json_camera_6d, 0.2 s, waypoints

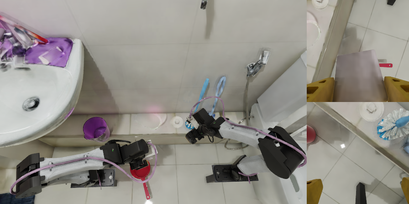R 234 165 965, -17 25 95, 78 -56 28, 91. L -48 254 830, 41 25 87, 34 85 -41, 54. Camera 1185, -1 -47 -88
{"right": {"position": [0.234, 0.165, 0.965], "rotation": [-0.605, -0.790, 0.098, 0.778, -0.561, 0.285], "gripper": 0.091}, "left": {"position": [-0.048, 0.254, 0.830], "rotation": [0.843, -0.469, -0.265, 0.344, 0.847, -0.405], "gripper": 0.054}}

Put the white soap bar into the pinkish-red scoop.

{"right": {"position": [0.234, 0.164, 0.965], "rotation": [-0.605, -0.790, 0.096, 0.777, -0.561, 0.285], "gripper": 0.091}, "left": {"position": [-0.043, 0.270, 0.851], "rotation": [0.841, -0.471, -0.266, 0.329, 0.836, -0.440], "gripper": 0.049}}
